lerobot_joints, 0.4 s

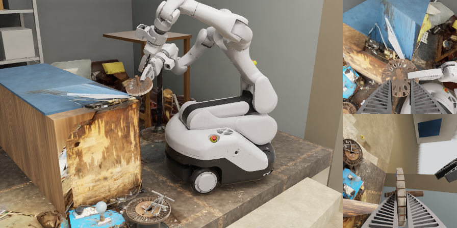R joints -24 -38 -40 -141 -45 -18 55, 504 128 678, 60 72 -35, 22 27 94, 18. L joints -73 67 98 -89 -69 79 -60, 521 219 773, 20 -59 -78, -65 -68 35, 40. Base. Camera 846 1848 1133, -26 -90 -34, -96 27 0
{"right_j1.pos": -24.4, "right_j2.pos": -38.1, "right_j3.pos": -39.9, "right_j4.pos": -141.4, "right_j5.pos": -45.2, "right_j6.pos": -17.5, "right_j7.pos": 54.6, "right_grip.pos": 15, "left_j1.pos": -72.6, "left_j2.pos": 67.1, "left_j3.pos": 97.9, "left_j4.pos": -89.4, "left_j5.pos": -69.4, "left_j6.pos": 79.0, "left_j7.pos": -60.4, "left_grip.pos": 33, "forward.pos": 0.0, "left.pos": 0.0, "turn_left.pos": 0.0}

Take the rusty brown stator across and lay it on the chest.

{"right_j1.pos": -24.4, "right_j2.pos": -38.1, "right_j3.pos": -39.9, "right_j4.pos": -141.4, "right_j5.pos": -45.2, "right_j6.pos": -17.5, "right_j7.pos": 54.6, "right_grip.pos": 0, "left_j1.pos": -72.6, "left_j2.pos": 67.1, "left_j3.pos": 97.9, "left_j4.pos": -89.4, "left_j5.pos": -69.4, "left_j6.pos": 79.0, "left_j7.pos": -60.4, "left_grip.pos": 35, "forward.pos": 19.0, "left.pos": 0.7, "turn_left.pos": -0.9}
